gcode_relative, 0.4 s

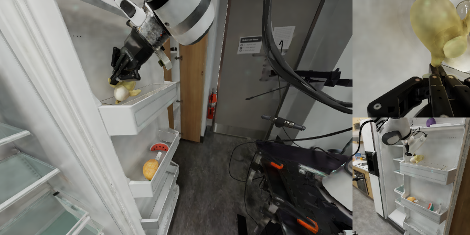R 750 94 469, 72 23 -66, -69 28 -66, 4. Camera 412 369 521, 35 -82 -45, -92 -38 -3

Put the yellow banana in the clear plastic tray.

G91 G1 X-7.7 Y-1.2 Z-22.5 A3.1 B5.0 C-1.6 S0.3
